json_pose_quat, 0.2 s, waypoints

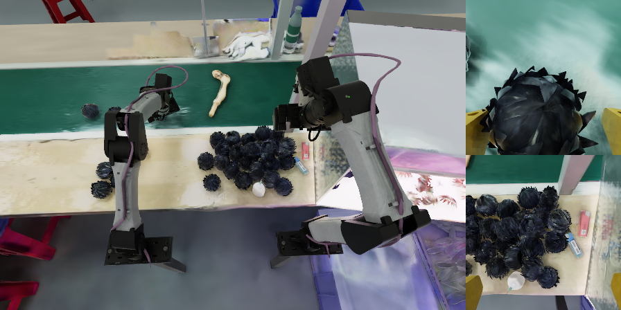R 273 -220 320, 49 1 -87, 0 -100 -1, 94. L 566 258 23, 44 26 -86, 50 -87 -1, 84. Camera -129 -18 865, 49 -2 -87, -5 -100 0
{"right": {"position": [0.273, -0.220, 0.320], "rotation": [0.004, -0.968, 0.000, -0.251], "gripper": 0.094}, "left": {"position": [0.566, 0.258, 0.023], "rotation": [0.073, -0.932, -0.247, -0.255], "gripper": 0.084}}

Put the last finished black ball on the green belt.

{"left": {"position": [0.557, 0.260, 0.082], "rotation": [0.073, -0.932, -0.245, -0.258]}}
